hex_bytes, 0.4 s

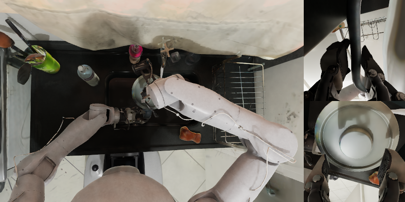R 102 742 109, -8 98 16, 90 0 43, 81. L 103 922 0, 97 26 -2, 8 -23 97, 16. Camera 1079, 14 99 8, 99 -14 0

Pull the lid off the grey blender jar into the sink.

83781985D80A80280254F8147F780A81881179FFFF
